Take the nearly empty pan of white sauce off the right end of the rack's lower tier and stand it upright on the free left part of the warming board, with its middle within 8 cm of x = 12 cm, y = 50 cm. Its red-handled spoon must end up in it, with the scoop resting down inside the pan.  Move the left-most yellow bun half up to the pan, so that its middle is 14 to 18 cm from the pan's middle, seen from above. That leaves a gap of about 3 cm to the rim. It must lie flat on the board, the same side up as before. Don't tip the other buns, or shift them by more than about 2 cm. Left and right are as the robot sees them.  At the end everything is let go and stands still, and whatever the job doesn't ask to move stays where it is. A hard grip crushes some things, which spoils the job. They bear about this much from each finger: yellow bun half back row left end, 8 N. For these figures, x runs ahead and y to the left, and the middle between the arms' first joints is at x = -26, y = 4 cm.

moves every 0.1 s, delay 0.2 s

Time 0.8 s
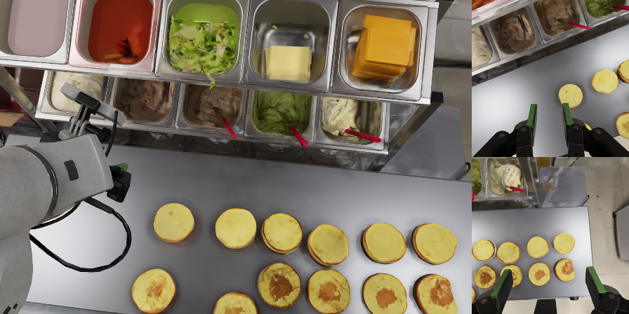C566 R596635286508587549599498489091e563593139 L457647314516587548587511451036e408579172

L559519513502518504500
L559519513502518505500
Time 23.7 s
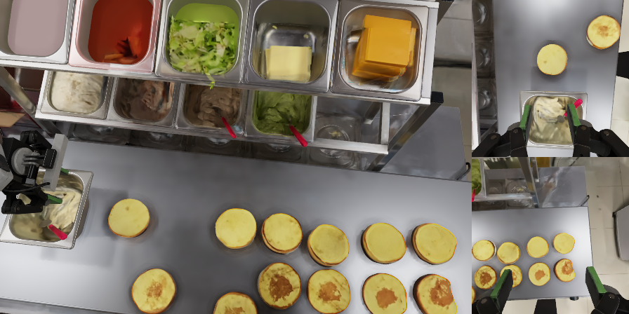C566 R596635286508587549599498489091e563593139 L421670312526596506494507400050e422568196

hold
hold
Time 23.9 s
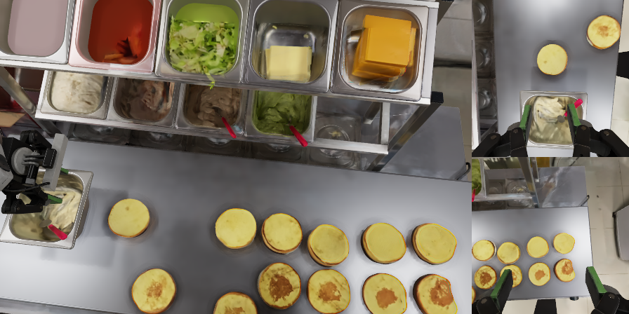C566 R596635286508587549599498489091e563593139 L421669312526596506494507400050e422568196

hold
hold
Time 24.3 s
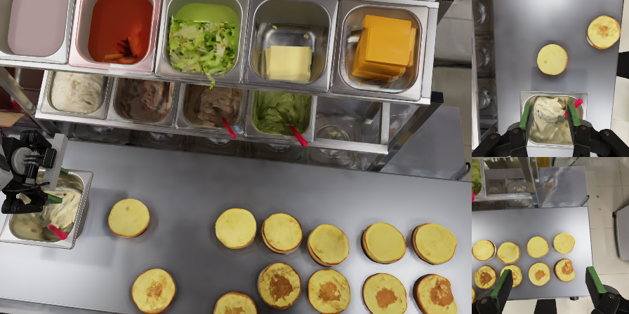C566 R596635286508587549599498489091e563593139 L421669312526596506494507400050e422568196

hold
hold
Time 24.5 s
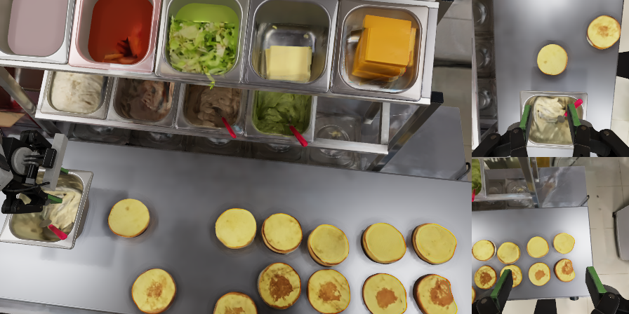C566 R596635286508587549599498489091e563593139 L421669312526596506494507400050e422568196

hold
hold
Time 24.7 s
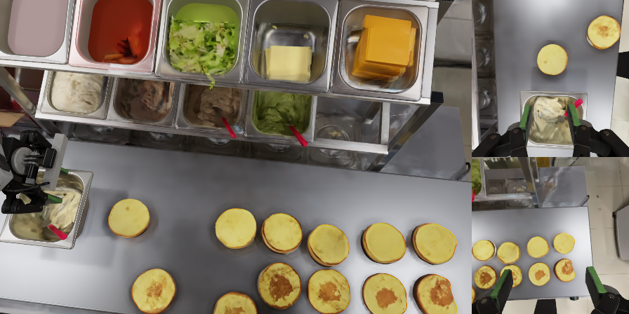C566 R596635286508587549599498489091e563593139 L421669312526596506494507400050e422568196

done
